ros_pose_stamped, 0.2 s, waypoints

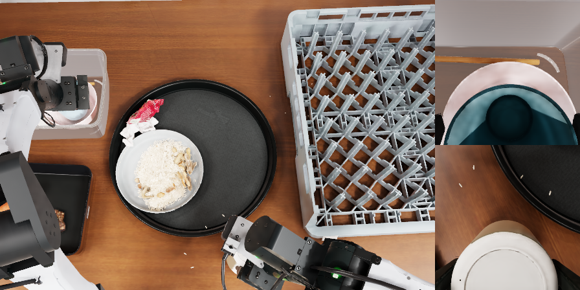R 121 -18 92, 22 43 -88, 89 -45 0, 63. L 462 359 85, 51 0 -86, 1 -100 0, 93. Camera 24 43 888, 36 -1 -93, -2 -100 0
right_pose: {position: {x: 0.1212, y: -0.0180, z: 0.0920}, orientation: {x: -0.826, y: -0.506, z: -0.213, w: 0.129}}
right_gripper: {position: 0.0634}
left_pose: {position: {x: 0.4621, y: 0.3595, z: 0.0852}, orientation: {x: 0.964, y: 0.007, z: 0.267, w: 0.000}}
left_gripper: {position: 0.0927}

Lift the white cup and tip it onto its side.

right_pose: {position: {x: 0.1274, y: -0.0128, z: 0.1482}, orientation: {x: -0.822, y: -0.497, z: -0.231, w: 0.155}}
right_gripper: {position: 0.0590}
left_pose: {position: {x: 0.4560, y: 0.3597, z: 0.0998}, orientation: {x: 0.963, y: 0.005, z: 0.270, w: -0.001}}
left_gripper: {position: 0.0936}
